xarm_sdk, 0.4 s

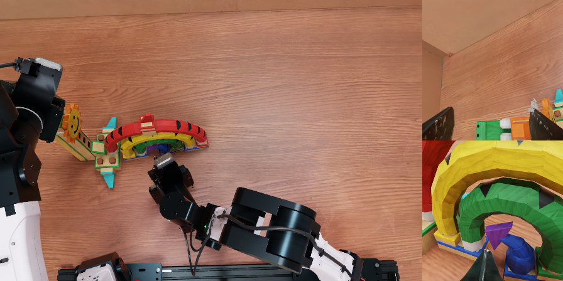R 272 162 67, 84 49 -23, 50 -87 -2, 0. L 316 333 355, 79 21 -57, -14 -85 -51, 55. Camera 19 24 908, 34 1 -94, -2 -100 -1
right.set_servo_cartesian([271.5, 161.8, 66.6, -175.9, -76.6, 25.7])
right.set_gripper_position(0)
left.set_servo_cartesian([316.0, 333.1, 354.7, -138.6, -40.1, -38.9])
left.set_gripper_position(511)

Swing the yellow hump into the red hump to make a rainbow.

right.set_servo_cartesian([278.8, 164.6, 54.4, -179.9, -77.3, 25.5])
left.set_servo_cartesian([316.0, 332.9, 354.7, -138.6, -40.1, -39.0])
